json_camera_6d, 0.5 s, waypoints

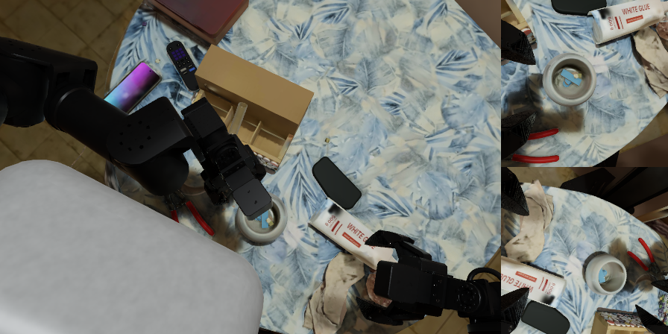R 201 190 712, -41 7 91, 21 -96 17, 92. L -20 49 787, 16 42 89, -84 53 -10, 61. Camera 917, 0 -18 -98
{"right": {"position": [0.201, 0.190, 0.712], "rotation": [-0.888, -0.263, -0.377, 0.212, -0.962, 0.173], "gripper": 0.092}, "left": {"position": [-0.020, 0.049, 0.787], "rotation": [0.511, 0.738, -0.441, -0.844, 0.527, -0.097], "gripper": 0.061}}

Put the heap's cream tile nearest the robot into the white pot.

{"right": {"position": [0.201, 0.190, 0.712], "rotation": [-0.894, -0.262, -0.364, 0.213, -0.962, 0.171], "gripper": 0.092}, "left": {"position": [-0.073, -0.012, 0.779], "rotation": [0.515, 0.735, -0.442, -0.841, 0.533, -0.092], "gripper": 0.092}}
